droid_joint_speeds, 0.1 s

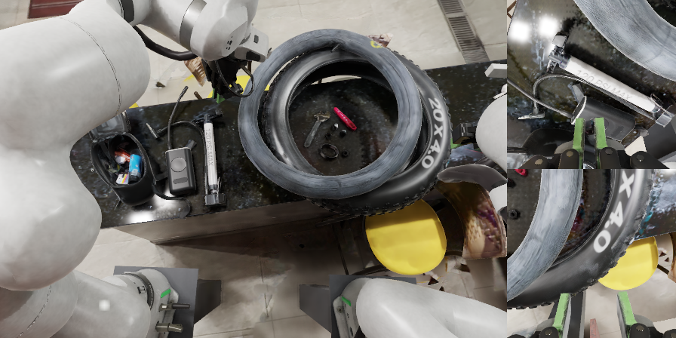R joints -12 -38 -11 -153 -4 124 -17, 356 -452 295, 17 0 -99, -1 -100 0, 44. L joints -18 10 -8 -111 10 110 20, 506 111 224, -12 21 -97, -74 -67 -5, 12. Camera 67 -5 907, 33 3 -94, 4 -100 -1

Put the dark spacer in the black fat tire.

[0.00, 0.00, 0.00, 0.00, 0.00, 0.00, 0.00, 0.51, -0.25, 0.36, -0.08, 0.62, -0.09, -0.14, -0.64, 1.00]
